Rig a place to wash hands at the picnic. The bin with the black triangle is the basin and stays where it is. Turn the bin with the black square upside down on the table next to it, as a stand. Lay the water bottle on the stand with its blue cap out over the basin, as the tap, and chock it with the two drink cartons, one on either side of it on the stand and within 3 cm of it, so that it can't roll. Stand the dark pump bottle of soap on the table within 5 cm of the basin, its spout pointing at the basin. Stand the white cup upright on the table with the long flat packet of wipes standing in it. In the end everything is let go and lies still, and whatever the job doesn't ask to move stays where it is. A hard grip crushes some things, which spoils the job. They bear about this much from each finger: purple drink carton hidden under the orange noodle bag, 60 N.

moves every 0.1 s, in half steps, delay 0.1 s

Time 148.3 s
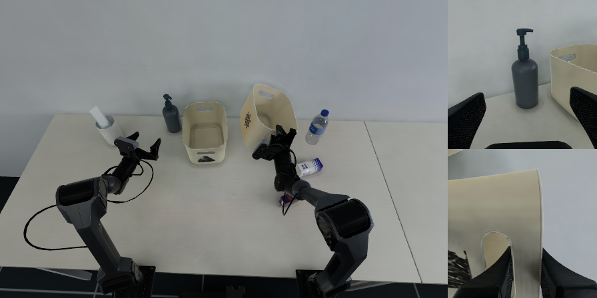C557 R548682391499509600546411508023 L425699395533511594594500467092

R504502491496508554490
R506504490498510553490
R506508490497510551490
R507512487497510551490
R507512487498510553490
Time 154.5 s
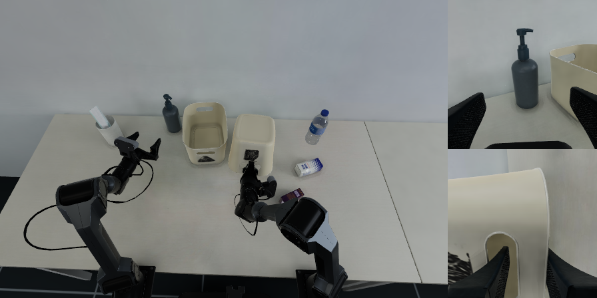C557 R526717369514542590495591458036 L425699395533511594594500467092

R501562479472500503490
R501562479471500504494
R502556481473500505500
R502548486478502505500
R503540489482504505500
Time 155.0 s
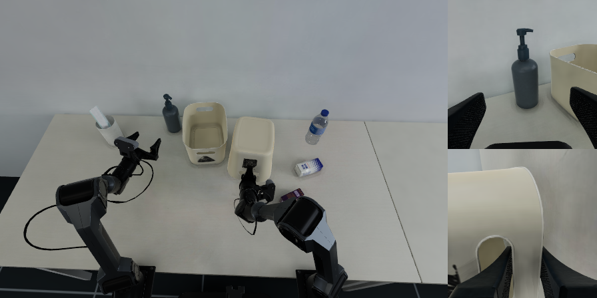C557 R525726365512554584495584447027 L425699395533511594594500467092

R503536492484504504500
R502530495485504506500
R502528495487504505500
R502528495487502505500
R500526496488502504500
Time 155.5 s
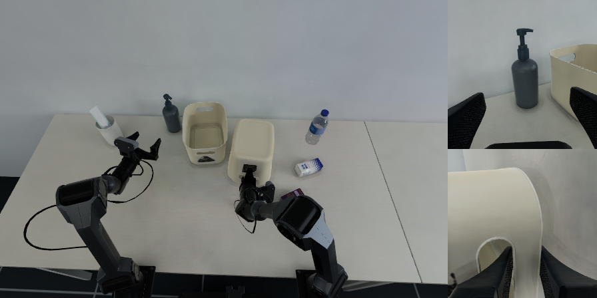C557 R525731364512560579494580440027 L425699395533511594594500467092

R501520497491504505500
R501512497493504504500
R502508499494504505500
R500508500496504505500
R500508500496504505500
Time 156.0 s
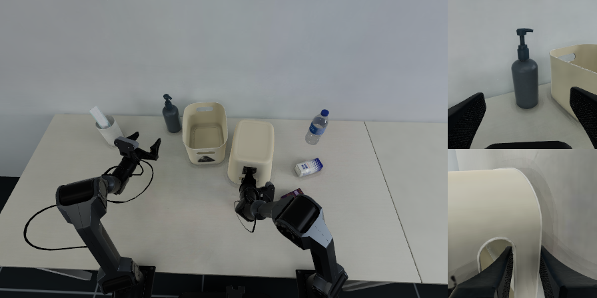C557 R525733363512563577494578437027 L425699395533511594594500467092

R500506500
R502504499
hold
hold
hold
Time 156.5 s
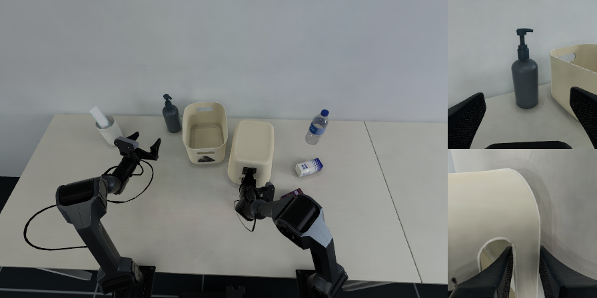C557 R525733363512564576491577436027 L425699395533511594594500467092

hold
R495496478
R491492453
R490486429502498499500
R489478413
R495480430
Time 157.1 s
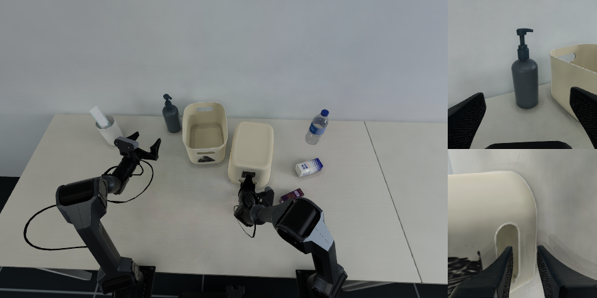C557 R523733357512565576493576436027 L425699395533511594594500467092

R508466455506486495508
R517452476509472491508
R523442493511460487520
R522444504511454483516
R522452504510452481521
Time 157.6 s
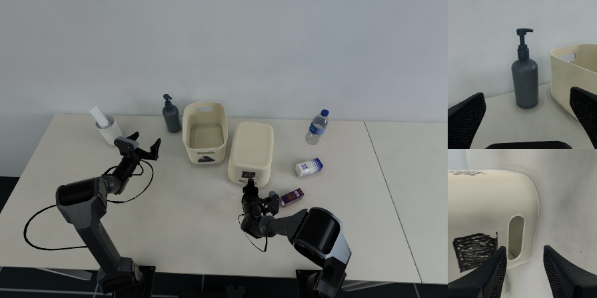C557 R525724350503560580504580440045 L425699395533511594594500467092

R522458502511452478513
R521464498510452477517
R521470493511454474511
R520476490510454472514
R519480488510456472509
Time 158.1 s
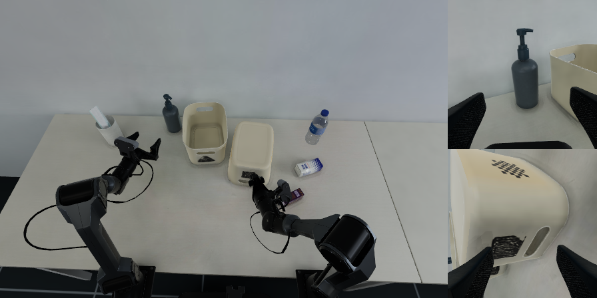C557 R530715352484554582535581453075 L425699395533511594594500467092

R515484490509456470510
R515486490511458469506
R513490491510458468509
R513492491512460467506
R515494494512460467510
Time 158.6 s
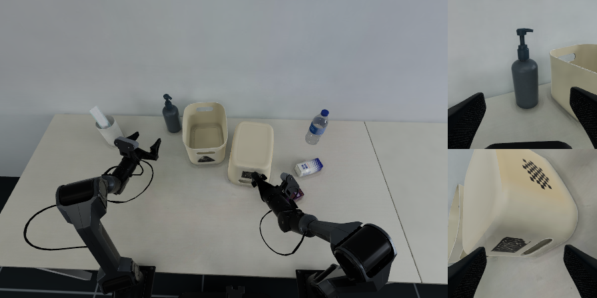C557 R533711352472553580561574473090 L425699395533511594594500467092

R516496496512462467508
R521496498513464469512
R524498499513464469508
R529498496512466467500
R533496494512468467500
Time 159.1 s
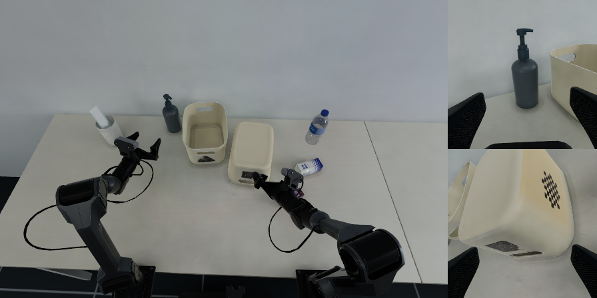C557 R538710354465552578579561495104 L425699395533511594594500467092

R539496489511468465500
R545498486511470465500
R548502480509470461500
R551506476509470461500
R553512468507472461500
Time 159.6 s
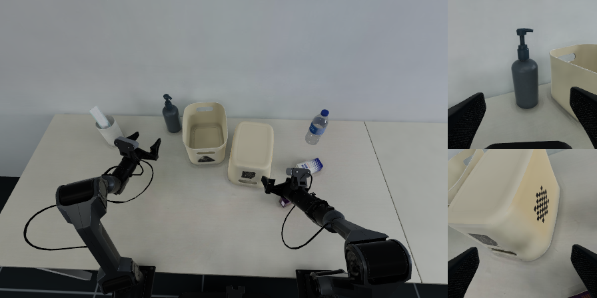C557 R548709353463555575591538517104 L425699395533511594594500467092

R555518463503472462500
R550522458501474463500
R543524457499476467500
R534522462497480472500
R525524469496484479500
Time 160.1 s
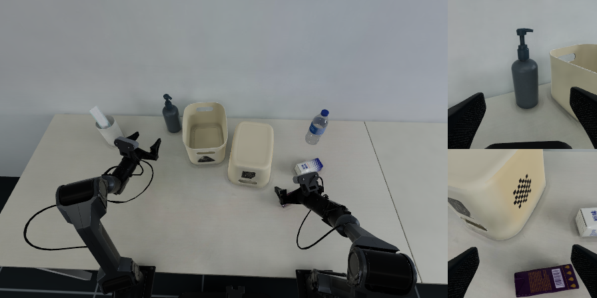C557 R560713347466563570593513534104 L425699395533511594594500467092

R516524474494488485500
R510524479494490489500
R506524481495492491500
R504524482495492494500
R504524482495494494500
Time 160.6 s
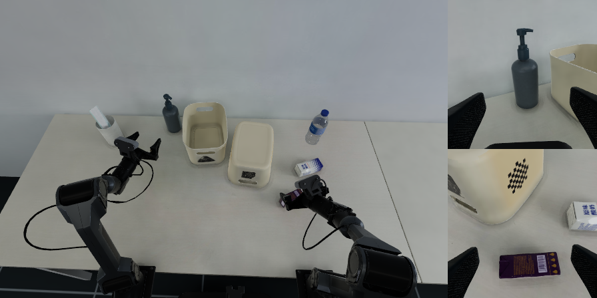C557 R564716345468567567592503540104 L425699395533511594594500467092

R504524482495494494500
R504524482495494494500
R501520484494496497500
R499516485
R496514488
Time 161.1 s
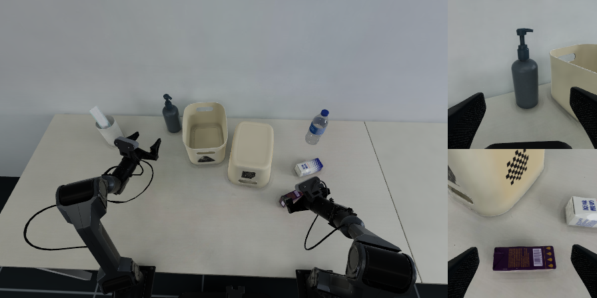C557 R566718343469569565590500543104 L425699395533511594594500467092

R496512488
R496512488
R496512488
R497510490
R497506495
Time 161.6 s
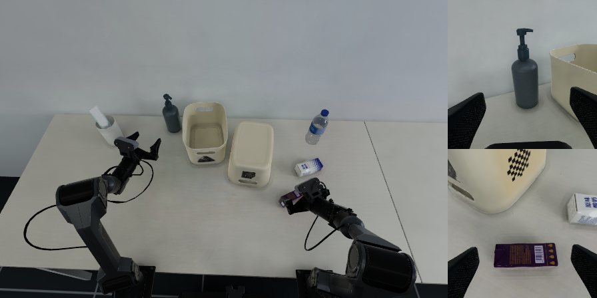C557 R566719342469570564590501543104 L425699395533511594594500467092

hold
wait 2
R499516503
R499532507501500502500
R497542513
R495538516
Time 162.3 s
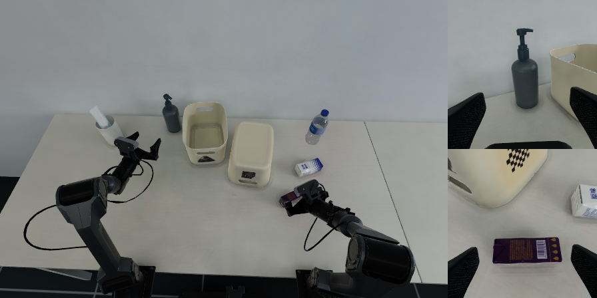C557 R566723342469572563590502543104 L425699395533511594594500467092

R495530516
R495516512
R495512512
R496510509504500500500
R496512509
